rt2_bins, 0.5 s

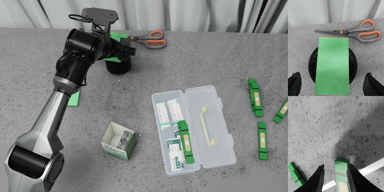R 436 -424 29, 40 35 -85, -57 -63 -52, 26. L 513 137 163, 66 -10 -75, -15 -99 0, 75. Camera 3 5 859, 45 4 -89, 4 -100 -2

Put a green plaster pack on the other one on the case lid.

0 120 120 135 127 128 127 185 128 128 128 128 128 128 64
